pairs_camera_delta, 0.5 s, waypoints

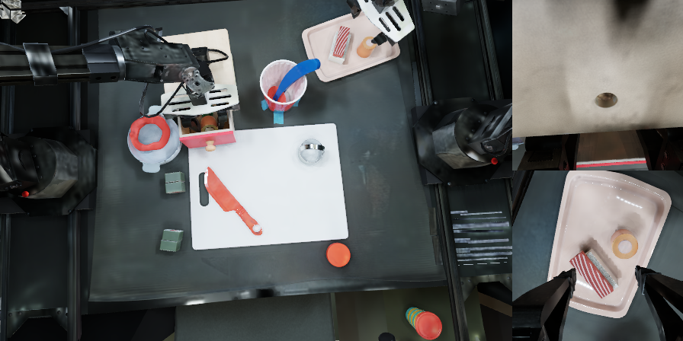R 244 -320 657, 14 -12 98, 60 80 1, 61. L -107 -101 674, 3 29 96, 99 -14 1, 38. Camera 706, 0 -13 -99

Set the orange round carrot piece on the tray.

R: position x=-12 y=-6 z=-13 rotation rx=+1.9 ry=-2.3 rz=-0.4 grip=+1 | L: position x=-2 y=-1 z=+5 rotation rx=+0.6 ry=-0.4 rz=-0.3 grip=+15
